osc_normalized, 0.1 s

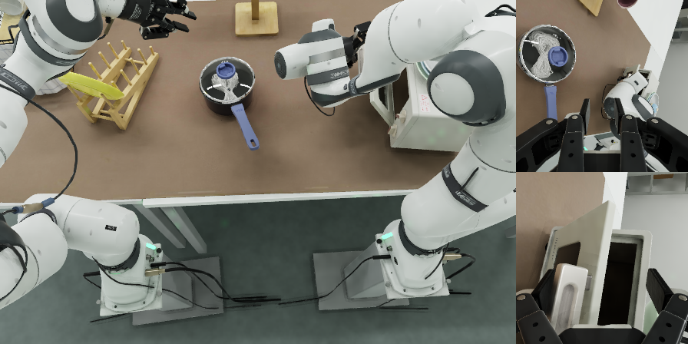R 542 -335 155, 46 -84 -30, 13 -27 95, 87. L 420 167 381, 31 -66 -69, 29 -62 73, 32. Camera -234 23 988, 41 0 -91, -4 -100 -2

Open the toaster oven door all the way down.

[0.011, 0.009, -0.032, 0.061, 0.036, 0.003, -0.96, 0.000, 0.000, 0.000, 0.000, 0.000, 0.000, 0.28]
